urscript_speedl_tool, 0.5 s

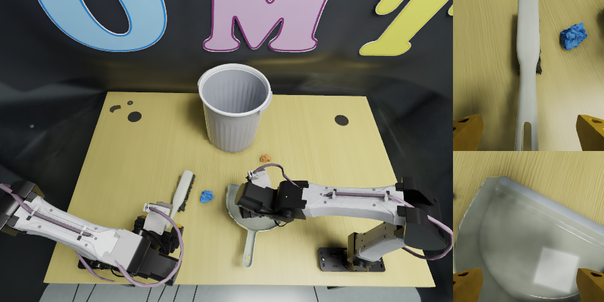R 109 773 303, -14 88 45, 96 2 26, 71. L -167 759 227, 15 70 70, 97 4 -25, 71. Camera 882, 2 85 53, 100 -2 0

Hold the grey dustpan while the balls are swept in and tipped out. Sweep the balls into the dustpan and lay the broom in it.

speedl(in_tool([-0.116, -0.050, -0.067, -0.32, -0.01, 0.33]), a=5) # right
rq_move(64) # right
speedl(in_tool([-0.047, -0.003, 0.048, -0.02, 0.01, 0.00]), a=5) # left
rq_move(65) # left
